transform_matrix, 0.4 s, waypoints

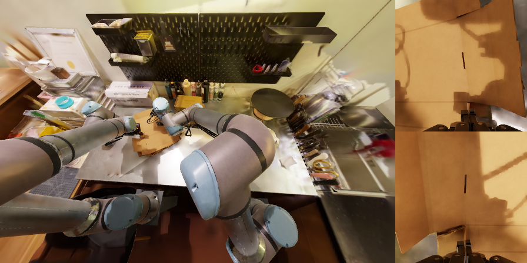R 521 275 58, 25 21 -94, -51 86 5, 3. L 423 442 66, 8 -34 -94, -41 85 -34, 3. Camera 76 1 748, 49 5 -87, 7 -100 -2
right matrix: -0.821 -0.511 0.254 0.521 -0.470 0.858 0.206 0.275 -0.324 0.050 -0.945 0.058; gripper: 0.003
left matrix: -0.908 -0.411 0.080 0.423 -0.413 0.847 -0.336 0.442 0.071 -0.338 -0.939 0.066; gripper: 0.003

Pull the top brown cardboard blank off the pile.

right matrix: -0.822 -0.510 0.254 0.522 -0.467 0.858 0.212 0.275 -0.326 0.056 -0.944 0.060; gripper: 0.000
left matrix: -0.908 -0.411 0.081 0.423 -0.413 0.847 -0.335 0.442 0.069 -0.338 -0.939 0.066; gripper: 0.000
